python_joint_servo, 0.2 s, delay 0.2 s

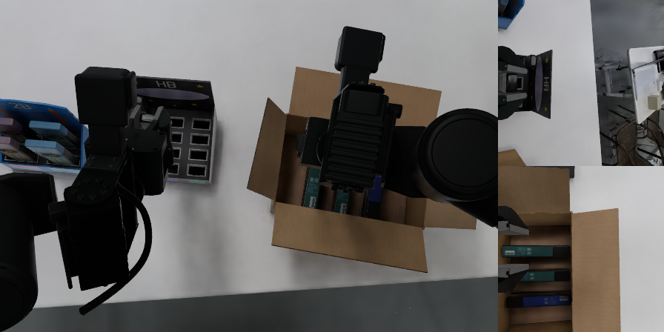R joints -74 -31 86 -86 -148 21 -75, 499 -80 160, 19 -2 -98, -19 -98 -2, 35. L joints -54 51 -63 -115 103 28 65, 526 150 225, 71 -5 -70, -7 -100 0, 23. Camera 326 28 803, 24 -1 -97, 0 -100 0
right.servo_j([-1.287, -0.545, 1.501, -1.501, -2.585, 0.364, -1.301])
right.gripper.move(0.035)
left.servo_j([-0.935, 0.883, -1.107, -2.005, 1.801, 0.492, 1.135])
left.gripper.move(0.023)

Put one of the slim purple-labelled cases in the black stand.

right.servo_j([-1.274, -0.524, 1.536, -1.463, -2.551, 0.367, -1.264])
right.gripper.move(0.034)
left.servo_j([-0.902, 0.862, -1.135, -1.957, 1.736, 0.467, 1.086])
left.gripper.move(0.010)
